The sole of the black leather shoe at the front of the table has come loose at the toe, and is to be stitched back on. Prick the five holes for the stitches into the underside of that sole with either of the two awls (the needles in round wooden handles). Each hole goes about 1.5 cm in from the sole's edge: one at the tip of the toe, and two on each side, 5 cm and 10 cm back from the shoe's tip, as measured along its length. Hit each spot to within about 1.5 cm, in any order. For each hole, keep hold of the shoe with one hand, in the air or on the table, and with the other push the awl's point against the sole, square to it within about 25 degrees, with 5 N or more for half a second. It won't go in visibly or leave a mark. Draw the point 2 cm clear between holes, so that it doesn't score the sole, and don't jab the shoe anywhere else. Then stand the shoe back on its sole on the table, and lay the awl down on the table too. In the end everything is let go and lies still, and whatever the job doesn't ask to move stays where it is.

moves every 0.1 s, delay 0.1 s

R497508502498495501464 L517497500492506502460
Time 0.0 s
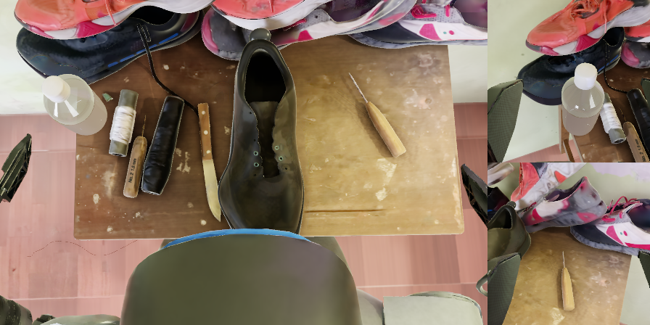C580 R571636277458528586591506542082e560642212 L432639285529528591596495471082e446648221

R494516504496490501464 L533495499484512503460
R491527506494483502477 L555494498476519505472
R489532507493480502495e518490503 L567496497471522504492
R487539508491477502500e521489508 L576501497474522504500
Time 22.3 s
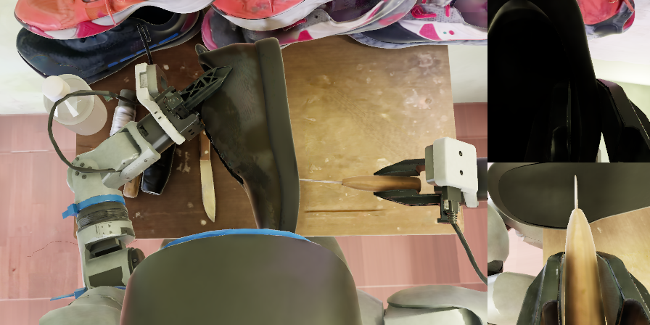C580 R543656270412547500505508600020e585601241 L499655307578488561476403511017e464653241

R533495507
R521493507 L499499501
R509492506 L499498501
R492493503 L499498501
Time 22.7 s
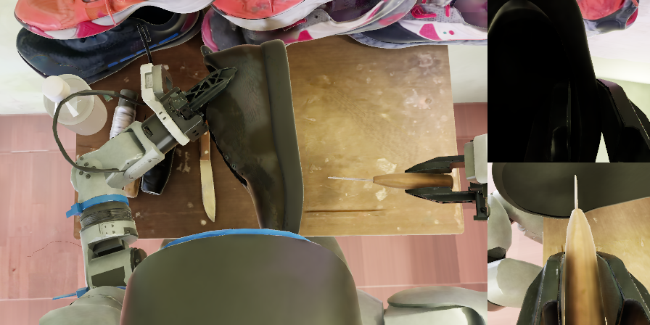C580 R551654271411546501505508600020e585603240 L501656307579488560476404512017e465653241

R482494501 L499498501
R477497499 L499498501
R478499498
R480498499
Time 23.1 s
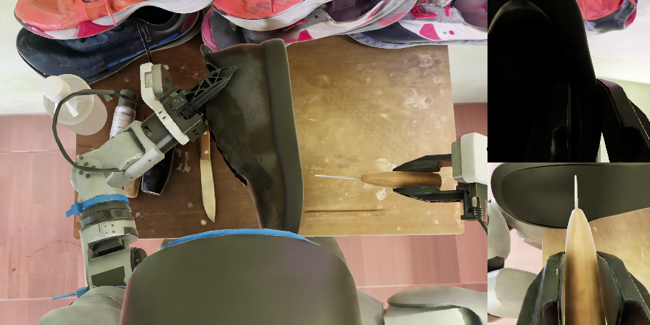C580 R546653271411545501505507600020e585601240 L500655307579488561476404511017e465653241

R481497500
R487497500
R490497500
R492497500 L503499499
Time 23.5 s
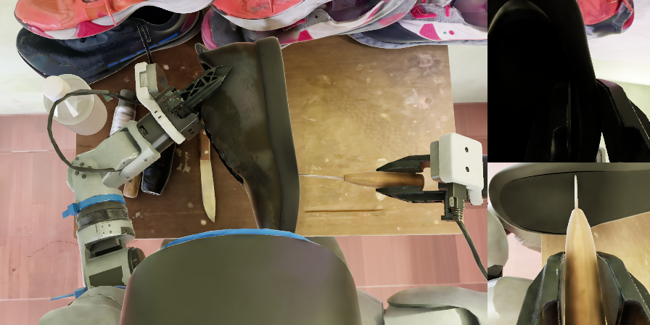C580 R542653271412547502507508599020e585599240 L499655307578488562477403511017e464652241

R493497500 L504499499
R494496500 L504499499
R494496500501498502490 L505498499
R494496500501498502490 L505498499
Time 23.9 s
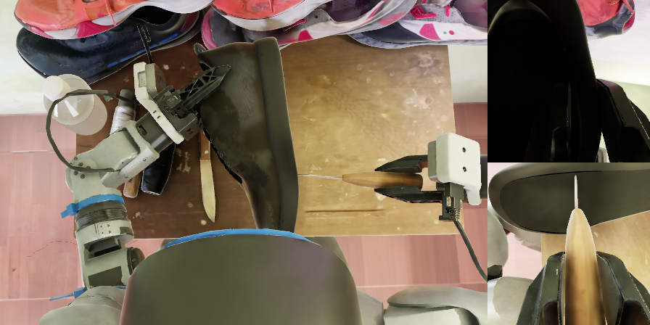C580 R542653271412548503507508599020e585599240 L498656307578489562478403511017e464652241

R494496501 L505498499
R495496501 L505499499
R495496501501498502490 L505498499
R495496500501498502490 L505498499
R494496500501498502490 L505498499
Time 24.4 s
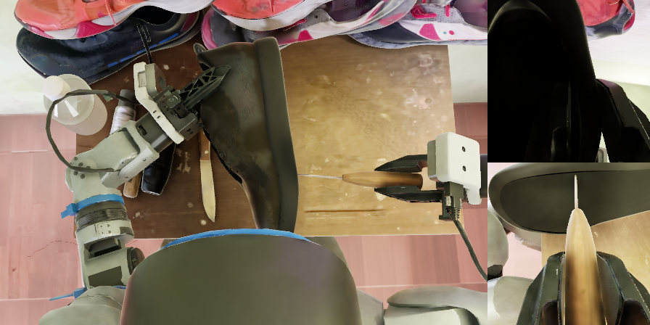C580 R542653271412548502507508599020e585599240 L498656307578489562478403511017e464652241

R494497500501499503490 L505498499
R494497500501499503490 L505498499
R508498501501499502490 L505498499
R521499502501498502490 L505498499
R529499500 L504499499
R532499501
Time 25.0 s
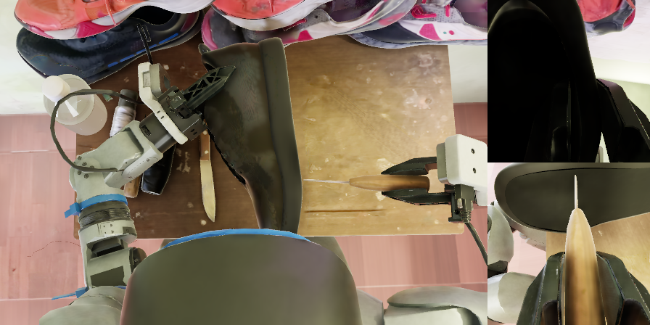C580 R545653270411546499504509600020e585600240 L500655307578488561476403511017e465653241

R522500485
R513501473
R500501468
R492501472
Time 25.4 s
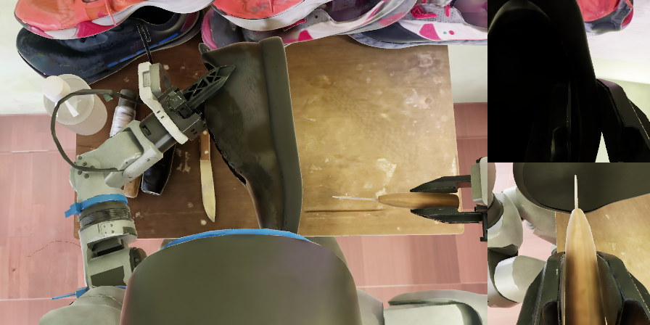C580 R553654264411546501505509599020e586600238 L500655307578487561476404511017e465653241

R483500482
R479500490
R480500495
R485501496
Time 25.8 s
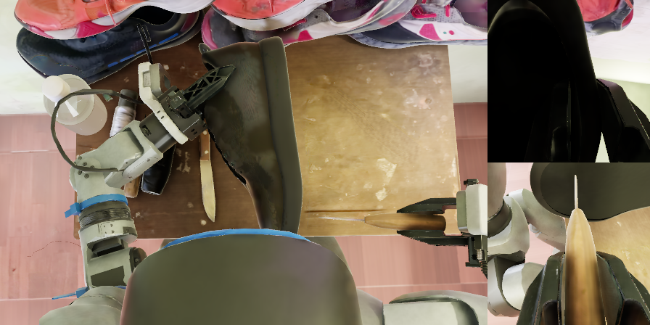C580 R547654258411546501505507600020e585597237 L500655307578487561476404511017e465653241

R488500497
R489499498
R488499498
R488499498
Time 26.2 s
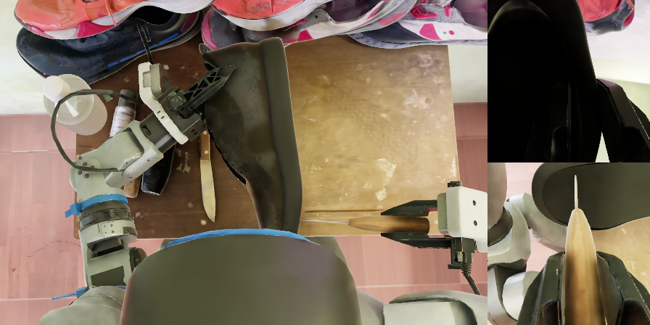C580 R543654258411546501505507600020e585596237 L500655307578487561476404511017e465653241

R490499498
R491498498 L501498500
R493497498 L503497500
R494497498 L503496500
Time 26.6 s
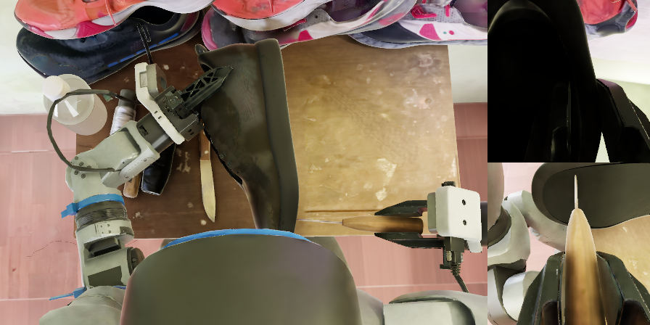C580 R542654258413549501506507600020e585595238 L499656307578490561479403511017e464652241

R494496498500499503490 L503496500501500497490
R494496498500499503490 L504496500501500497490
R494497498501499503490 L504496500500500497490
R494497499501500503490 L504496500
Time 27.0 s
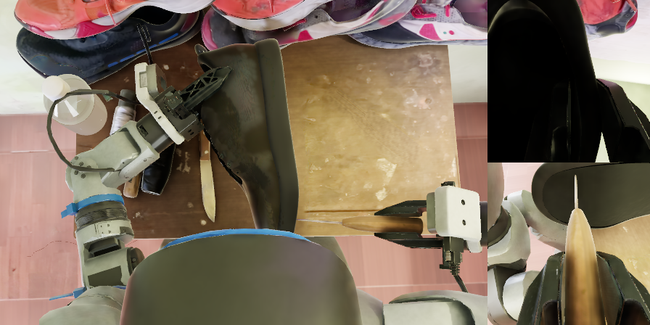C580 R542654258413549501506508600020e585595238 L499656307578490561478403511017e464652241

R494497498500499503490 L503496500
R494496498500499504490 L503495500501500496490
R494496499500499504490 L503494500501500496490
R494496500501500503490 L503494500501500496490
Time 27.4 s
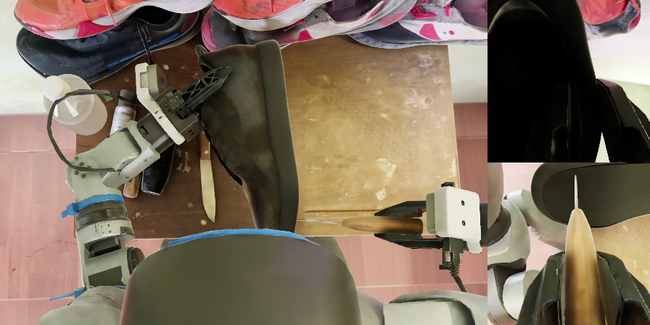C580 R542655258413549502506507600020e585595238 L499657307579491561479403512017e464652241

R494496499501500503490 L503495500501500497490
R494496499501500503490 L503495500501500497490
R494496499500499503490 L503495500501500497490
R494496499500499503490 L503495500501500497490
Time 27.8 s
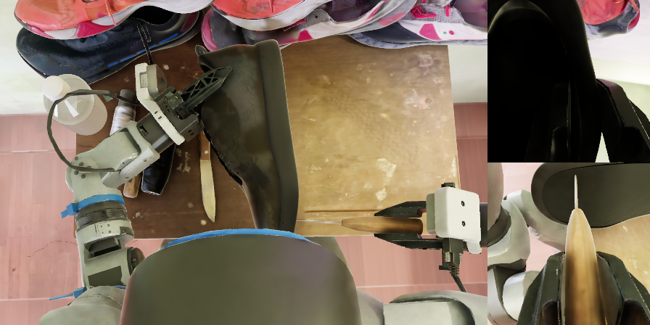C580 R542655258413549502506507600020e585595238 L499657307578490561479403512017e464652241

R494496499500499503490 L503495500501500497490
R508498500501499503490 L503495500501500497490
R521499501501499503490 L503495500501500497490
R530501500 L503496500
R533505501 L500497500
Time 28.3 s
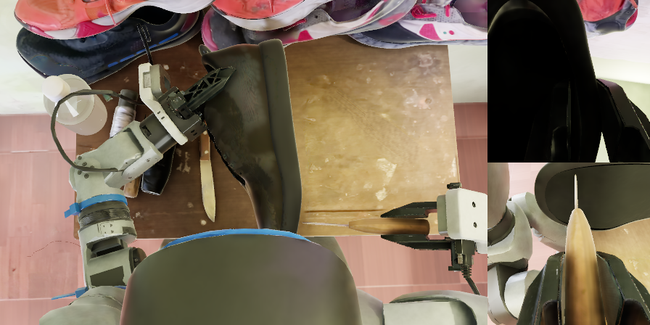C580 R545654258411546500504507600020e585597237 L500656307579488561477403512017e465653241

R522513491 L500498500
R513521483 L499498500
R501523479
R493521479
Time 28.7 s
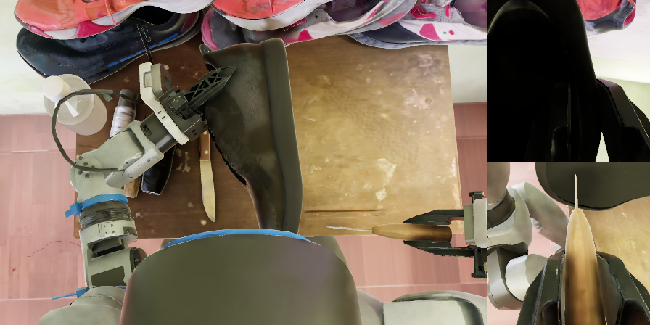C580 R551658256411545502506506600020e586602235 L500655307579488561476403511017e465653241

R486512486
R481506490
R481502495
R484501495
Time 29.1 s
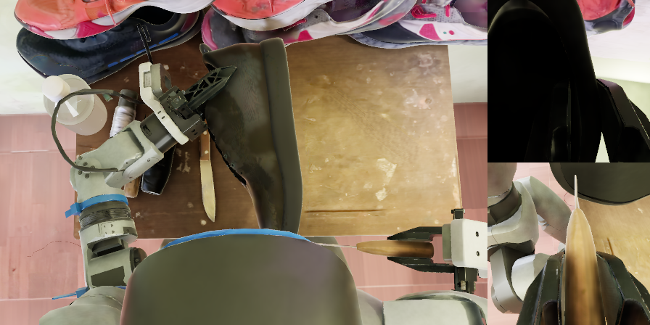C580 R547663251411546502505506600020e586605233 L500655307579487561476403511017e465653241

R487500496
R488500496
R487499497
R485499497
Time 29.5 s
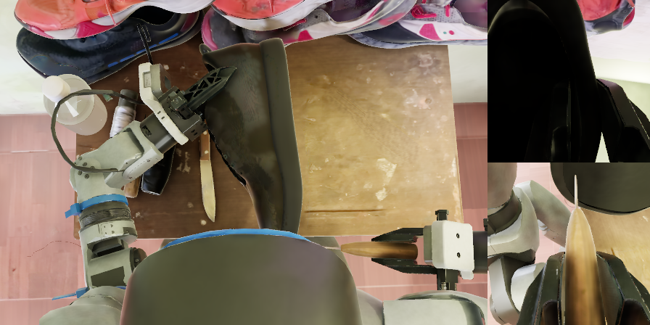C580 R542663250411546502505506600020e586603234 L500655307579488561477403511017e465653241

R487498497
R489497496 L503497500
R491496497499500503490 L504496500501500497490
R492496497499500504490 L505496501501500497490
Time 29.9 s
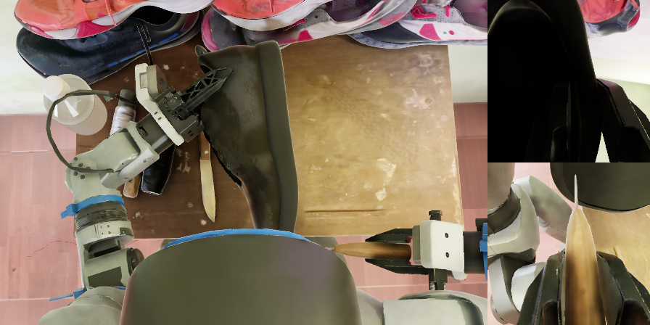C580 R541663250413549501505507600020e586602234 L499656307579491561479403512017e464652241

R492496498500499504490 L505496501501500497490
R492496498500499504490 L505495501501500497490
R492496498500500504490 L504495501501500497490
R492496499500500504490 L504496501501500497490
R492495499500500504490 L505496501501500497490
R492495498500500504490 L505496501501500497490
R507497499500500504490 L504496501501500497490
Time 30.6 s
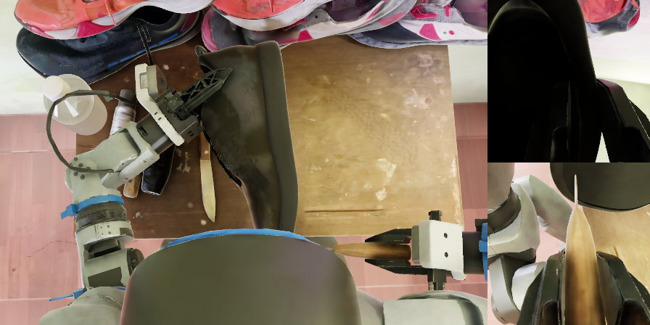C580 R541664250413550501506507600020e586602234 L499656307579491561479403512017e464653241

R522499499500499504490 L504495501501500497490
R530501502500500504490 L504497501
R534505505
R524512511
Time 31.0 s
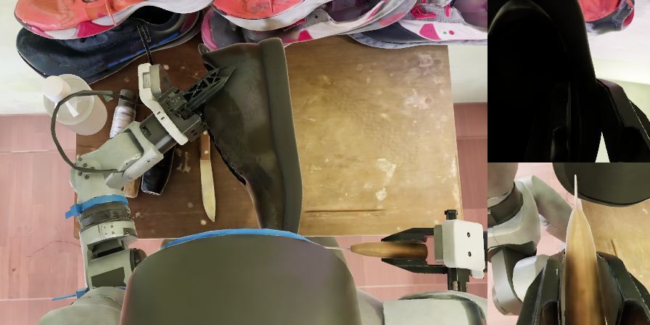C580 R546663250411546501504507600020e586605233 L500655307578487561476404511017e465653241

R517521517
R505523516
R499522513498502498490
R489513505498501498490
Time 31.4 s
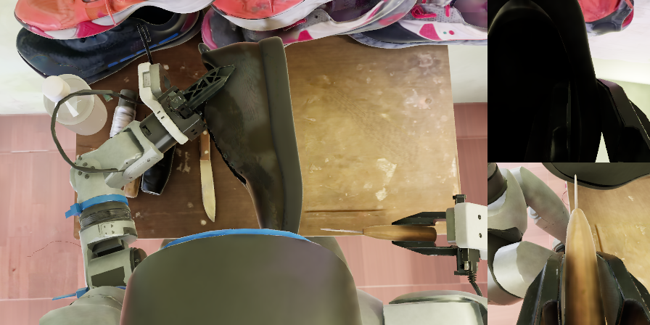C580 R551669257410544502505505600020e585614234 L500655307578487561476404511017e465653241

R483508499
R482502496
R485501496
R487500496
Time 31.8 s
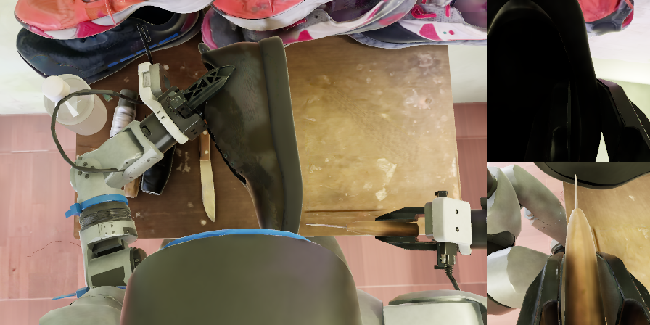C580 R546672257411545502505506600020e585615234 L500655307578487561476404511017e465653241

R487500497
R486499496
R484499496
R485498497
